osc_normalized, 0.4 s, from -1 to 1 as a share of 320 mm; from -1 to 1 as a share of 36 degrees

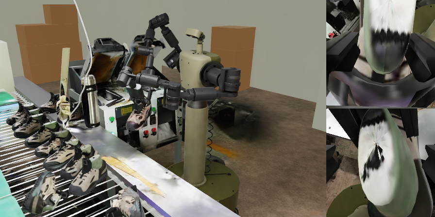R 378 -19 318, 33 48 -81, 61 -77 -20, 77. L 404 2 296, -34 -53 -78, -77 63 -9, 45. Camera 863 1675 897, -32 -88 -34, -94 34 0

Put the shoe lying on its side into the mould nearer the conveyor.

[0.004, 0.007, -0.010, 0.000, 0.000, 0.000, -1.00, 0.000, 0.000, 0.000, 0.000, 0.000, 0.000, 0.96]
